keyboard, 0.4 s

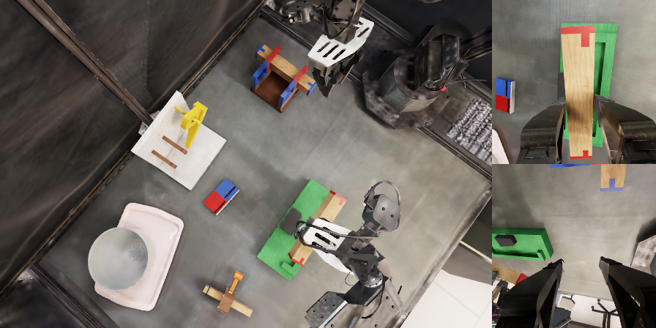R 172 588 265, 2 92 -39, 67 28 68, 37. L 145 640 -13, -10 93 36, 82 28 -49, 28. Camera 766, 0 98 18, 100 0 0

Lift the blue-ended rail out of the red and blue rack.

R> a10 f20 w22 i12 j4 L> a9 f22 s7 k12 e3 l1 x28
